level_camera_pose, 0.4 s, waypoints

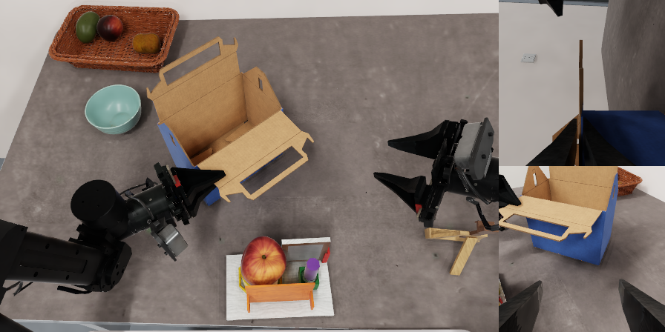R 181 505 293, -80 38 46, 50 1 86, 59. L -81 552 301, 90 0 44, 2 100 -2, 3. Camera 710, -5 87 50, 100 5 0
R545626323420538546550501586059 L480638325590500544502600498003

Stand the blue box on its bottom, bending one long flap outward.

R545626323420538546550501587060 L479639325590499544502600498022
